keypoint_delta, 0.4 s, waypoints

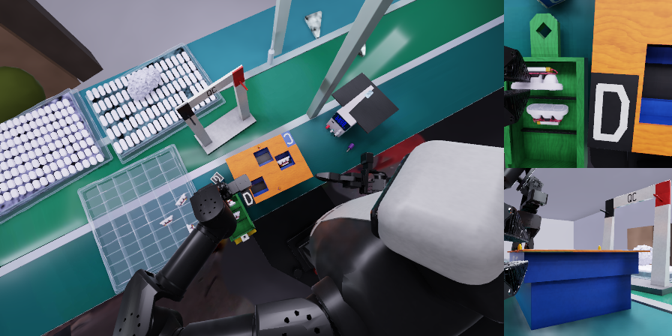R 274 814 126, -99 0 16, 0 100 0, 19. L -109 845 1, 8 99 -13, 47 -15 -87, 6. Camera 927, 0 98 19, 100 0 0

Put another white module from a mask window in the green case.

R500500500499495500499504500 L502509492496500504502499493
